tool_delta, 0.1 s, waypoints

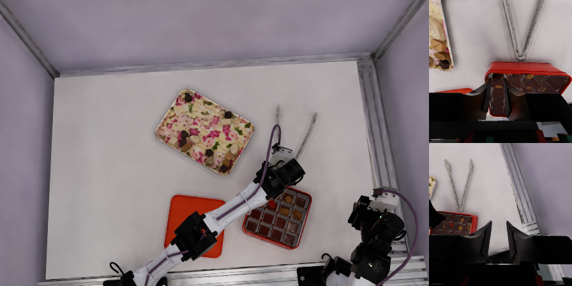R 434 1263 188, 18 58 79, 97 0 -23, 37. L 169 1397 270, 6 93 35, 94 6 -33, 31. Camera 1455, 0 96 29, 100 0 0

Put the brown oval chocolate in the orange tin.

R500500500500500499501 L503501502500502502496
